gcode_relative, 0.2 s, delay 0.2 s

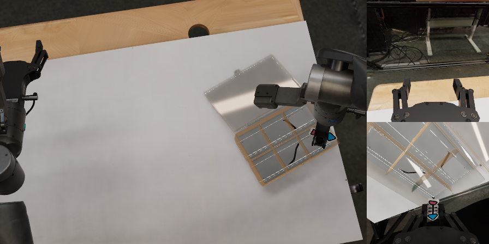R 314 -330 90, -8 -15 -99, 88 -47 0, 19. L 571 220 216, 95 -15 -28, -16 -99 1, 72. Camera 99 3 1177, 26 -6 -96, -21 -98 0

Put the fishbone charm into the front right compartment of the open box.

T1 G91 G1 X-0.4 Y0.4 Z-13.8 A0.1 B0.2 C-0.2 S0.0
